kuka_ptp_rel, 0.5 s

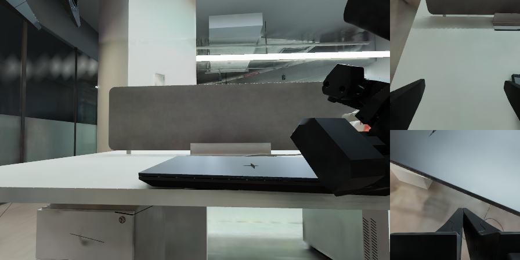R joints 48 67 4 16 21 20, 207 -171 18, 70 24 -67, 34 -94 1, 0. L joints -1 71 80 -48 1 0, 355 302 320, 78 -2 -63, -2 -100 1, 86. Camera -49 -17 77, 100 7 4, 7 -100 -1

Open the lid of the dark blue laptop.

R: PTP_REL {A1 -1.72, A2 4.20, A3 1.86, A4 1.54, A5 0.16, A6 0.54}
L: GRIP(86.0)
